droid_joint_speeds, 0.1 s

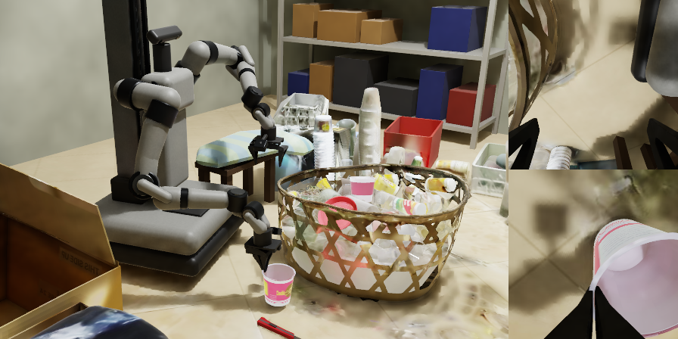R joints 5 31 -20 -110 -66 28 -82, 419 -202 106, 6 0 -100, 99 -8 6, 1. L joints -53 73 -74 -142 -6 59 -57, 302 179 320, 0 0 -100, -100 -1 0, 89. Camera 907 -1659 996, -32 88 -34, 94 34 0

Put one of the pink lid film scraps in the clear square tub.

[-0.13, 0.10, -0.15, 0.07, 0.18, 0.08, 0.09, 1.00, 0.00, 0.00, 0.00, 0.00, 0.00, 0.00, 0.00, 0.01]
